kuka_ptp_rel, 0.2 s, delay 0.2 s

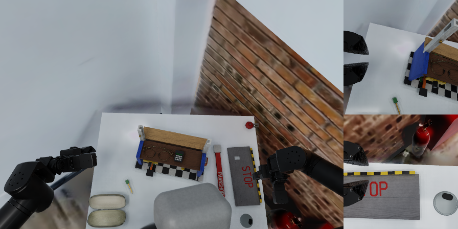R joints 61 -107 -32 -112 47 -43 43, 296 -379 71, 1 -5 -100, -5 100 -5, 27. L joints -88 112 -96 -140 19 26 -46, 350 349 226, 40 -30 -87, -92 -14 -37, 14. Camera 75 47 1248, 41 -1 -91, 1 -100 2

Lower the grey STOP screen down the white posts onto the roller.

R: PTP_REL {A1 0.17, A2 -0.14, A3 0.04, A4 0.06, A5 0.11, A6 0.10, A7 -0.12}
R: GRIP(27.1)
L: GRIP(14.7)
